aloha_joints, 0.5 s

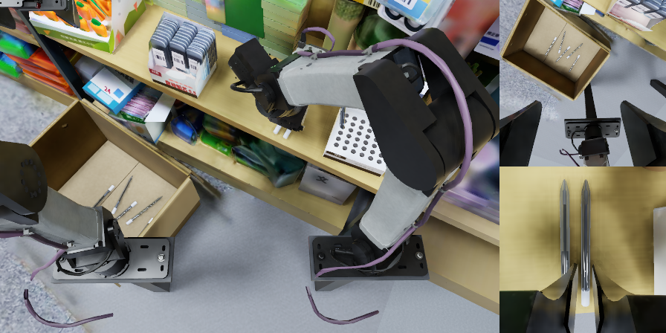R joints 37 99 51 -29 37 60, 290 -111 465, 50 -38 -78, -49 -86 10, 16. L joints 11 86 109 -86 6 10, 278 271 755, 46 -2 -89, -1 -100 2, 87. Camera -116 -5 1154, 39 -2 -92, -1 -100 1
[0.197, 1.500, 1.905, -1.510, 0.111, 0.172, 1.00, 0.638, 1.728, 0.894, -0.513, 0.641, 1.047, 0.18]

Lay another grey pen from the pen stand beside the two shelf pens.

[0.197, 1.500, 1.905, -1.510, 0.111, 0.172, 1.00, 0.679, 1.429, 0.807, -0.546, 0.636, 1.025, 0.17]
